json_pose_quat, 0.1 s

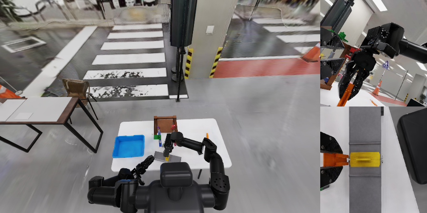R 423 -8 99, -1 0 -100, 27 96 0, 22. L 325 144 207, 63 -74 23, -21 -44 -87, 17. Camera -84 47 1376, 65 1 -76, -2 -100 -3
{"right": {"position": [0.423, -0.008, 0.099], "rotation": [0.005, -0.135, -0.991, -0.001], "gripper": 0.022}, "left": {"position": [0.325, 0.144, 0.207], "rotation": [0.094, -0.341, 0.519, -0.778], "gripper": 0.017}}

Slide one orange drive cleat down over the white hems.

{"right": {"position": [0.421, -0.008, 0.097], "rotation": [0.006, -0.135, -0.991, -0.001], "gripper": 0.000}}
